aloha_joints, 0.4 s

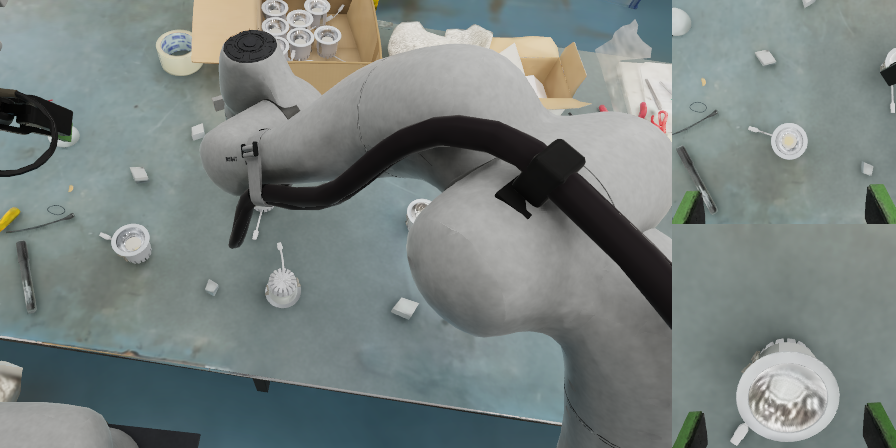R joints 34 35 7 -101 -7 140 15, 515 139 75, 6 4 -100, 54 -84 -1, 86. L joints 6 -62 5 -161 1 126 10, 347 361 386, 46 0 -89, 3 -100 1, 85. Camera 4 0 848, 49 -1 -87, 9 -99 7
[0.104, -1.081, 0.095, -2.809, 0.013, 2.205, 0.168, 1.00, 0.602, 0.608, 0.125, -1.764, -0.117, 2.437, 0.254, 1.00]

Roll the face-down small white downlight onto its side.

[0.104, -1.081, 0.095, -2.809, 0.013, 2.205, 0.168, 1.00, 0.440, 0.361, 0.253, -2.280, -0.110, 2.924, -0.056, 1.00]
